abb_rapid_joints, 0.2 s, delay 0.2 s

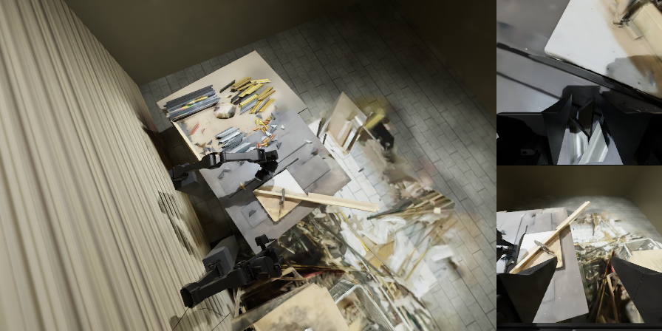R joints -1 70 75 -44 1 0, 356 -314 326, 77 -4 -64, -3 -100 2, 86. L joints -17 147 130 -49 18 38, 546 81 68, 28 -41 -87, -85 -52 -3, 42. Camera 296 -107 1340, 10 22 -97, 91 -42 0
T_ROB_R: MoveAbsJ [-1.0,70.3,75.0,-44.0,1.3,-0.3], vmax, fine, tool0;
T_ROB_R: g_MoveTo 86.0;
T_ROB_L: MoveAbsJ [-17.0,147.5,130.5,-48.9,18.2,38.1], vmax, fine, tool0;
T_ROB_L: g_MoveTo 42.4;

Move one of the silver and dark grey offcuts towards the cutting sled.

T_ROB_L: MoveAbsJ [-16.8,147.1,127.0,-46.0,18.2,38.5], vmax, fine, tool0;
T_ROB_L: g_MoveTo 44.5;
